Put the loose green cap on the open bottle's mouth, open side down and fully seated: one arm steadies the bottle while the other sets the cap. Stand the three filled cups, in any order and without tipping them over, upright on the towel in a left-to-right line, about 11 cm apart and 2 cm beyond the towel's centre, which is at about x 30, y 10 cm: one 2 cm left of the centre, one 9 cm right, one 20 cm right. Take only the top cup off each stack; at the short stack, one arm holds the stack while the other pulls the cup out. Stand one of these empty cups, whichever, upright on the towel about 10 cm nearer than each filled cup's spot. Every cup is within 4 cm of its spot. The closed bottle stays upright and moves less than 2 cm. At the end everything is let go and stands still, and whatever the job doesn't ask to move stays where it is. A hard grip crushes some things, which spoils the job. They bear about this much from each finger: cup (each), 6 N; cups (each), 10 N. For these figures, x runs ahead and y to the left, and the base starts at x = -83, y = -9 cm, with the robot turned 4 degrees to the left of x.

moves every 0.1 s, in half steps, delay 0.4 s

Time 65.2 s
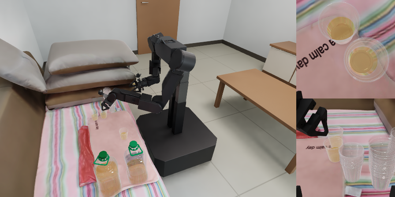C535 R464705578409525467466501594082e509687663 L417723539445582515527500596083e517699506

B501479499
B502479499
B502479499
B502484499
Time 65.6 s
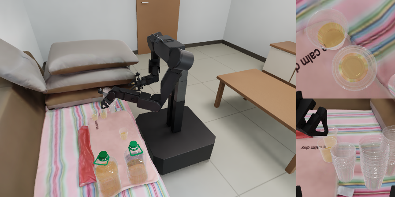C535 R462705583409525468467501594082e507687667 L415723544445582515527500596083e515699511

B501489499
B501494499
hold
hold
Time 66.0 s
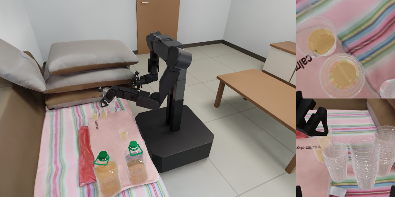C535 R461705588409525468467501594082e506687672 L413723549445582516527500596083e513699515

hold
hold
R496502477502502494500 L513502483
R494500453502502488500 L528500466
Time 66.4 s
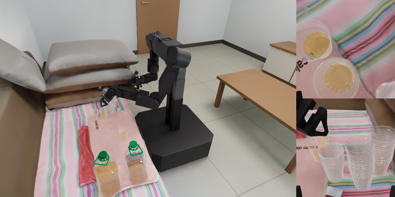C535 R460705590409525468467501594082e505688673 L413723551445582516527500596083e513699517

R483496404498504484500 L550504429497496501500
R469492379496508481500e502578366 L571516403496492499500e574518423
R450506372496510477500e500574353 L581520392496492499500e585516415
R432514391500516472500 L579514391493494502500
R404518407505514474500 L581514404
R390518416503516474500 L581518404500494500500
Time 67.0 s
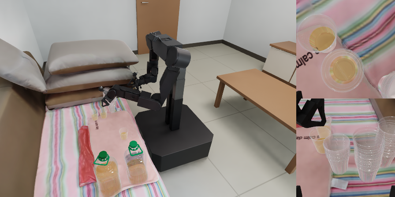C535 R459707580412538472469499595082e503694663 L418721546445582517527498596083e518700513

R391530425504516472500 L580520393496492499500
R392536428504516472500e435498388 L580520393496492499500
R389536431507516470500e430486391 L581522398496494500500
R389536437506516466500 L581524396496494500500
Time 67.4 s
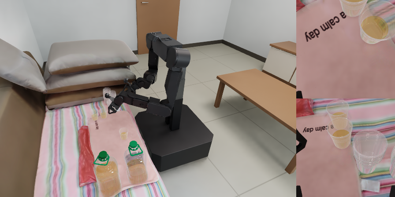C535 R448712560421558479477503597082e500704637 L433724527444582514524499597083e534702499

R376530454507514470500 L580524400497494497500
R370526471506514472500 L575524402497494497500
R372524493506514472500 L556518425
R378520506507512477500 L545518442494496498500
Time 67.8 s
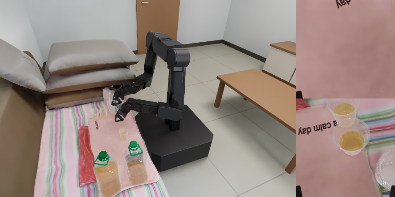C535 R432719549434574488486504599082e489703619 L446727511443581512520499598083e549701490

R402512510504510482500 L524510470
R431508508502508488500 L514508486
R467502496500502494500 L507504494
R489498489e482486491 L505502493
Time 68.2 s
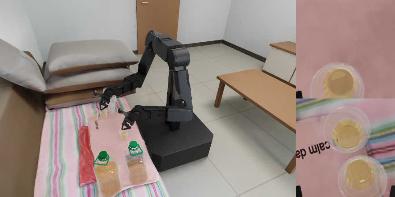C535 R407727542453588496495502600082e470694605 L460731493443582510517500599083e565695480

R497490484e488492493 L505504493
R492484488 L505504493
R488484493 L505504493
R488484493 L503504497
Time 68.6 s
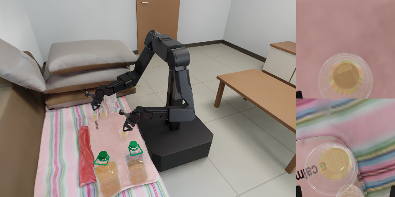C535 R395730546460591501499499600082e462688602 L461732491443582509516500599083e567694479

R489488494
R495494496
hold
hold
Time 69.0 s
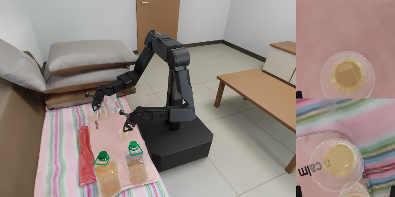C535 R396730544461592499498500600082e461688601 L462732490443582508516501599083e568694479

hold
hold
R495518496 L496518500
R491536490 L489534502
